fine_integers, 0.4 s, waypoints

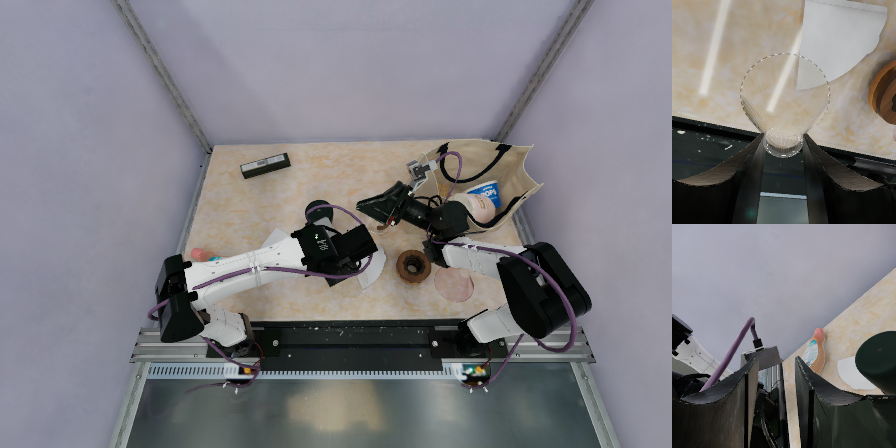R 279 -23 278, 32 90 30, 73 -3 -69, 29. L 155 26 143, 39 -7 -92, 39 -89 24, 29. Camera -106 20 854, 50 3 -87, 1 -100 -3
27907,-2279,27838,-12982,-2767,-9540,2875,15486,2647,14315,28527,6653,5539,2916

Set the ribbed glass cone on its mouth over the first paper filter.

27617,-2388,26903,-13178,-2786,-9361,2964,13938,4598,10710,30995,6291,5996,0
